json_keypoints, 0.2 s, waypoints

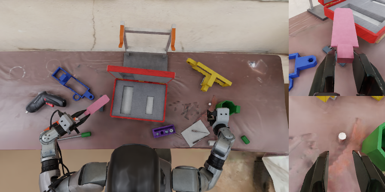R 238 -343 50, 72 3 -69, 4 -100 0, 29. L 201 246 111, 62 -70 -35, -75 -66 -1, 20. Camera 158 2 860, 17 -1 -98, 4 -100 2
{"right": {"points": [151.2, -346.2, 132.9, 236.7, -318.5, 49.7, 238.8, -367.3, 49.9]}, "left": {"points": [126.5, 330.5, 153.7, 185.7, 233.2, 110.9, 215.6, 259.3, 111.4]}}

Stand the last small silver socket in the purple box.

{"right": {"points": [152.1, -348.1, 135.3, 238.9, -321.7, 52.9, 240.6, -371.4, 53.8]}, "left": {"points": [126.5, 330.5, 153.6, 193.0, 239.7, 110.9, 208.1, 252.8, 111.2]}}
